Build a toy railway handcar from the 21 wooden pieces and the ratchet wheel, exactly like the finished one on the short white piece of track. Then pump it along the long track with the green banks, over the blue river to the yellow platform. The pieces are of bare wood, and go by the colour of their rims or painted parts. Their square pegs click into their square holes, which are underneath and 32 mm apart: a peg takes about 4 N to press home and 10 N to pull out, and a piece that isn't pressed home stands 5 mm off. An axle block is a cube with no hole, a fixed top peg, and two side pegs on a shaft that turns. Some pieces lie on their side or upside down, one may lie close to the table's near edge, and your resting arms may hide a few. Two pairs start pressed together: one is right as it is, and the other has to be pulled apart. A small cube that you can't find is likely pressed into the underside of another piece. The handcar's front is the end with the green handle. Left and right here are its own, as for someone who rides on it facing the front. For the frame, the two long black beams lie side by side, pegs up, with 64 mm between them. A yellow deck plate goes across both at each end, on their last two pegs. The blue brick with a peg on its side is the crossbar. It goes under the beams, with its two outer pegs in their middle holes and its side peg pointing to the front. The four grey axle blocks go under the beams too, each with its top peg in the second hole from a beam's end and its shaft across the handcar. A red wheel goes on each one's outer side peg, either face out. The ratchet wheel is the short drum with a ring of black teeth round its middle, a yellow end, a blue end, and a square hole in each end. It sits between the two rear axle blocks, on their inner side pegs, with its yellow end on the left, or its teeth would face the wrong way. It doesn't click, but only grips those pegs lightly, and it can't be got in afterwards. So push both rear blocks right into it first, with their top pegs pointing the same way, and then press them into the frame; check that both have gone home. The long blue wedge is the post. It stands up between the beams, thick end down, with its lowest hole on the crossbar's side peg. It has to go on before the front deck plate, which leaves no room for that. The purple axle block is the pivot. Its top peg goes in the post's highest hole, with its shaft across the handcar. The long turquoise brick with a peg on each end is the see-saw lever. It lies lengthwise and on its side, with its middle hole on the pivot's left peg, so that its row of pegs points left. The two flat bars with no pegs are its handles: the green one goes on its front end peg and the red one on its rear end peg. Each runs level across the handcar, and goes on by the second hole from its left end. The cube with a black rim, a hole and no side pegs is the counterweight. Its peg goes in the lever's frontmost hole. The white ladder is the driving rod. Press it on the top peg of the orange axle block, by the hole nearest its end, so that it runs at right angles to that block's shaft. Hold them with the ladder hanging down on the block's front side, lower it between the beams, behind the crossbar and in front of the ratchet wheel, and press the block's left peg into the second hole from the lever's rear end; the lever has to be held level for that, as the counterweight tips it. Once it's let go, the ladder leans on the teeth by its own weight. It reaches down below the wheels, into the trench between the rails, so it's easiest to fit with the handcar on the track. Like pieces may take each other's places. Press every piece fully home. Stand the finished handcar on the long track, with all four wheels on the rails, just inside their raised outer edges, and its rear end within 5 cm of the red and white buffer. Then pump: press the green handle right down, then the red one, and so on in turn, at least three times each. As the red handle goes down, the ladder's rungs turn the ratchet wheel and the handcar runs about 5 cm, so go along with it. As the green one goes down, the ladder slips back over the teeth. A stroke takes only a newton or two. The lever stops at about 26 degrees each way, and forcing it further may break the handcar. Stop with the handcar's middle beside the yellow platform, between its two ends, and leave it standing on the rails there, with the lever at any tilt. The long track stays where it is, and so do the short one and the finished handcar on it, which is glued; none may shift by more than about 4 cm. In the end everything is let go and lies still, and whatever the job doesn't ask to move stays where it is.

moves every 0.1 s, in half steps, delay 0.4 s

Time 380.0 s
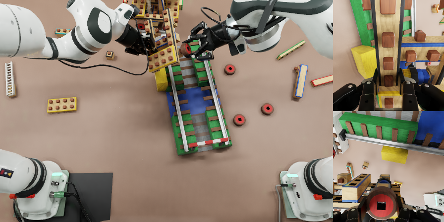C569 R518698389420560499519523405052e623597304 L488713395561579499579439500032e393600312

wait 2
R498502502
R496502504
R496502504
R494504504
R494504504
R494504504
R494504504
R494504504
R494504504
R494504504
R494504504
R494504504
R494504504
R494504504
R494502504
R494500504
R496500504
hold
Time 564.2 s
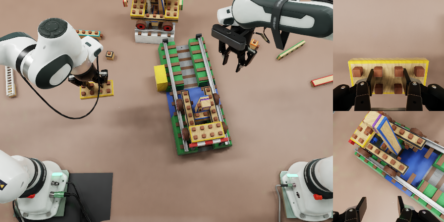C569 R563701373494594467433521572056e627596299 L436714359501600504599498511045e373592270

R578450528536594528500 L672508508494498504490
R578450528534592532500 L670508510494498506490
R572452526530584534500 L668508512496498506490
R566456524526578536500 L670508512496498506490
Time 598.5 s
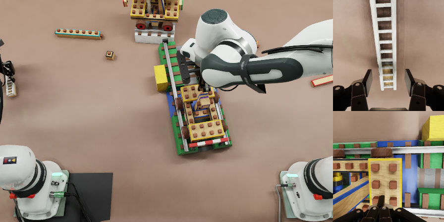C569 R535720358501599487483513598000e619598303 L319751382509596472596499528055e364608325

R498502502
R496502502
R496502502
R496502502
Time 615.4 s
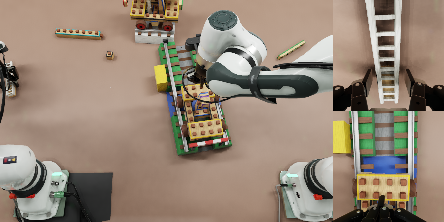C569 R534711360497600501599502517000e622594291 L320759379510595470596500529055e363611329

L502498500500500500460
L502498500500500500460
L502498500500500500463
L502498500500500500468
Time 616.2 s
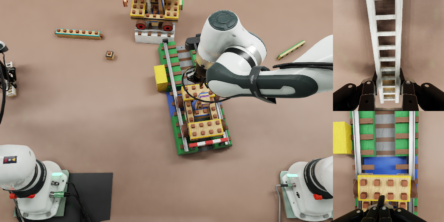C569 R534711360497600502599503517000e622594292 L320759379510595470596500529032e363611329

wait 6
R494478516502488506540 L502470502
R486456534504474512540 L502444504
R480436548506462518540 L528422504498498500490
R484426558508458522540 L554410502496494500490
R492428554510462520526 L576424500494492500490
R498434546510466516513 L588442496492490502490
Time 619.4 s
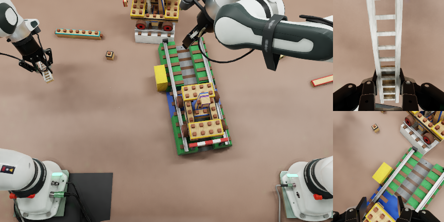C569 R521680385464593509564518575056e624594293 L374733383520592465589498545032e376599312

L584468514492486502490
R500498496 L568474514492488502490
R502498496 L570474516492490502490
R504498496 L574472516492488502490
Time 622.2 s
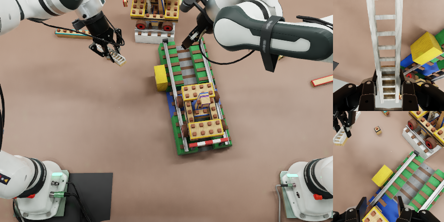C569 R520682386461591510560517578056e624594293 L454708386533584458574505567032e391601313

L594488526486490504490
L580494526488492502490
L582494526488492502490
L586492526488490502490
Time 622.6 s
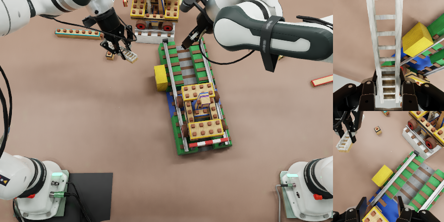C569 R520682386461591510560517578056e624594293 L465704387535583457571506570032e394603315

L594488526486488504490
L580492524488490504490
L584494526488492504490
L588492526488490502490
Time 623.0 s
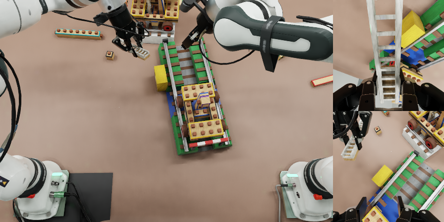C569 R520682386461591510560517578056e624594293 L477701387537582456569508572032e397605318

L592490528486490502490
L580496526488492502490
L572498526488492502490
L564500526488492502490
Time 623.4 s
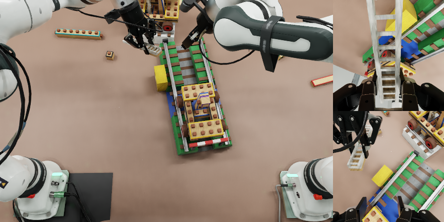C569 R520682386461591510560517578056e624594293 L488697388539580455566510574032e401608321

L558500524488492504490
L552502522490494504490
L546504522490494502490
L538506520492494502490
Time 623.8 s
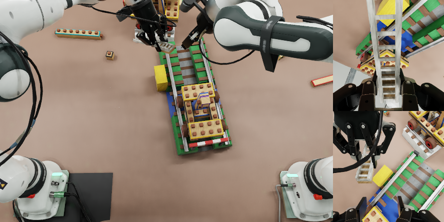C569 R520682386461591510560517578056e624594293 L499694389540579454564512576032e405613324

L532508520492494502490
L530508518492494502490
L528506518492494502490
L530506518492494502490
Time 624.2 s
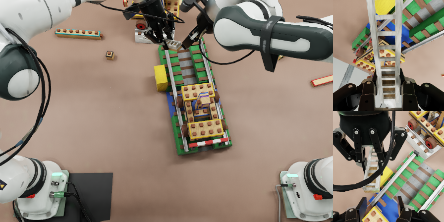C569 R520682386461591510560517578056e624594293 L505693390541578453563514577032e408616327

L524508516492496504490
L520510516492496504490
L514512516492496504490
L510514518492496502490
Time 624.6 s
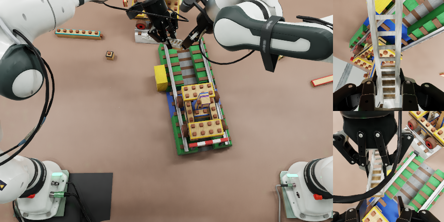C569 R520682386461591510560517578056e624594293 L508692390542578453562514577032e409617328

L508516516494496502490
L508514516494496502490
L508512516494498502490
L508504516
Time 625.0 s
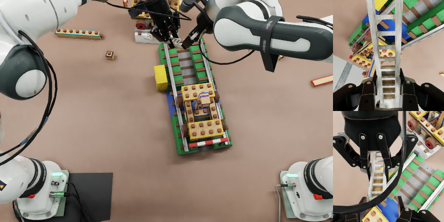C569 R520682386461591510560517578056e624594293 L510691390542577452562515577032e410619329

L506498514
L502492512
L500492504
L498492498
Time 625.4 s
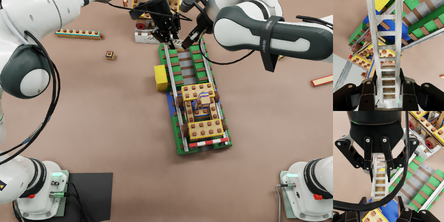C569 R520683386461591510560517578056e624594294 L510694390541577450560518578032e411621330

L496498496
L496502494
L494502496
L494504496
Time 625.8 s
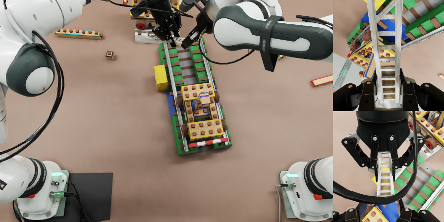C569 R520682387461591510560517578056e624594294 L511693393542576450560518578032e412624332

L494502496
L494502496
L496500496
L496500496
L496500494
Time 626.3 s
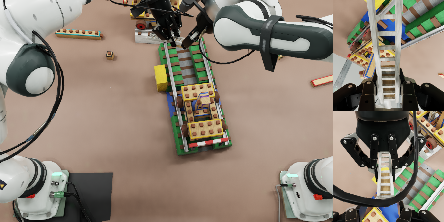C569 R520682387461591510560518578056e624594294 L511693393542576450560518578032e412624332

R496506506498498498500 L496500496
R492512510496498496500 L498498496
R490516514494498494500
R490516516496498494500
R492518516
R496518514
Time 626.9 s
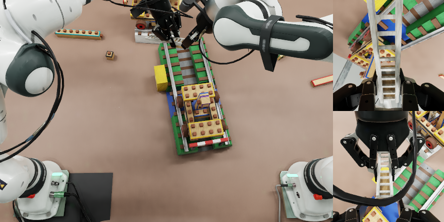C569 R520683386461592509560518578056e624594294 L511693392541576450561518577032e412623332

R500516510 L502504502
R500512508 L502504504
R500510506504500496500 L502502504
R500508506504500496500 L502502504
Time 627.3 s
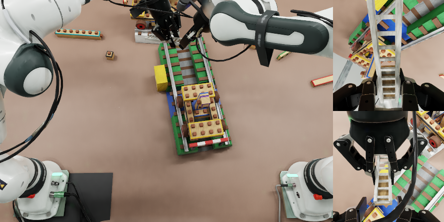C569 R518685388461592506559520578056e622596298 L511693392541576450561518577032e411623332

R500508506506500496500 L502502504
R500506506506500496500
R500504508506500496500
R498504508506500496500
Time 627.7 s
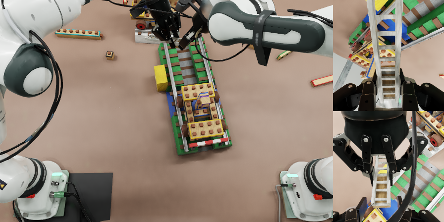C569 R518687388461592505559521578056e622596299 L511693392541576450561518577032e411623332

R498504508506500496500
R498502506
R496502504
hold
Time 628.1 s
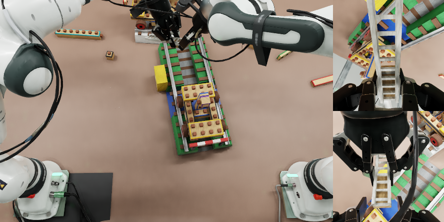C569 R518687388462592505559521578056e622596299 L511693392541576450560518578032e411623332

hold
hold
R502498500500500500460
R502498500500500500460
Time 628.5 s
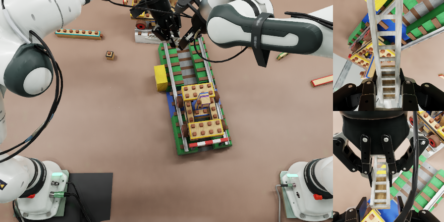C569 R518687389463593506560518578056e621596300 L511693392541576450560518578032e411623332

R502500500500500500460
R502500500500500500464
R502500500500500500468
R502500500500500500468
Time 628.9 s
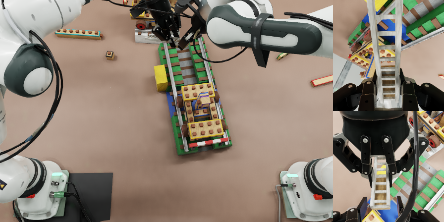C569 R517687389463593507560518578045e621596300 L511693392541577450560518578032e411623332

R502500500500500500468
hold
hold
hold
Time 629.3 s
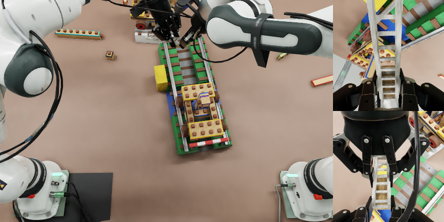C569 R517687389463593507560518578032e621596300 L511693392541577451560518578032e411623332

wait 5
L500500498500500500517
L500500498500500500517
L500500498500500500517
L500500500500500500510
hold
hold
hold
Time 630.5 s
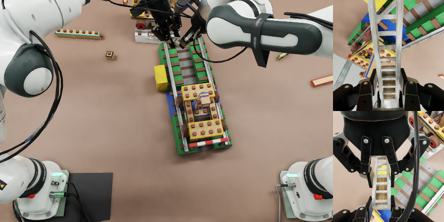C569 R517687389463593507560518578032e621596300 L511693392541577451560518578044e411623332

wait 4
L490476516
L478456530
R524514512500510496490 L454450546502498502500
R548528524502522490490 L436452556502496504500
R562536532502530486490 L432466554502496508500
R570540538504534486490 L426480552504494510500
R572540536504534488490 L426490550504494512500
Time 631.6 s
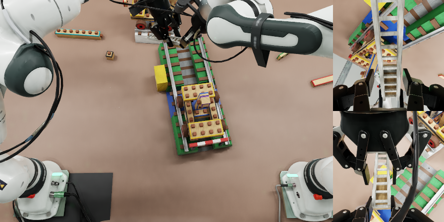C569 R518687389463593507560518578032e621596300 L509691394541577451560518578049e411623332

R572538536506534488490 L422496548506492514500
R556528526504526490490 L440494534504494512500
R558526526506526492490 L436492534506492514506
R560528528508528492490 L430490536508490516506
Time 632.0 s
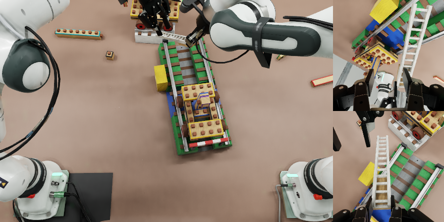C569 R525692393470595512570514570032e622596300 L499686402540579453558518579049e408623334

R570532534508532490490 L420488540508488518506
R558526524506526492490 L434486530506490516500
R558526526508528492490 L430486530506488518500
R560528528510528492490 L428488532508484520500
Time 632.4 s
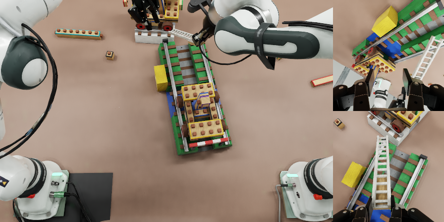C569 R534697398477596517580509559032e622597301 L489687409537582457555519582052e406623335

R566532532510532492490 L420490538510482522500
R554528524508526494490 L436488528508484518500
R554530526508526496490 L434488530508484516500
R556532530510528496490 L428490534510482518500
